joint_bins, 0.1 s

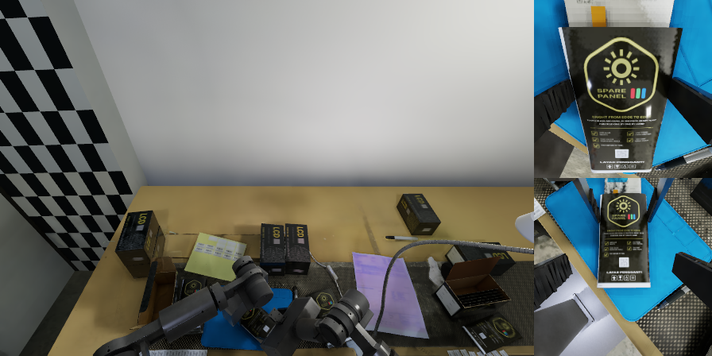R joints 101 -93 -116 -88 2 72 -9, 348 -22 98, 33 42 -85, 77 -63 -1, 96. L joints 59 112 -54 -45 1 88 -109, 415 57 30, 0 0 -100, 77 -63 0, 84. Torso joints 204. Base. Camera 59 0 953, 75 -1 -66, 0 -100 1

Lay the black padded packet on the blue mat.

128 128 128 130 128 126 128 255 128 128 128 128 128 128 128 192 128 128 128 128
